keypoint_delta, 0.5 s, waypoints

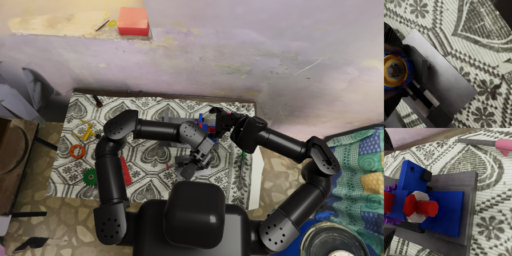R 92 1111 393, -49 83 24, -5 26 -97, 94. L 48 1155 216, -2 100 0, -81 -1 59, 52. Camera 1243, 1 95 32, 100 -1 0

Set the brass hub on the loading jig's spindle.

R500500500500500500500500500 L500501500484500511516500490
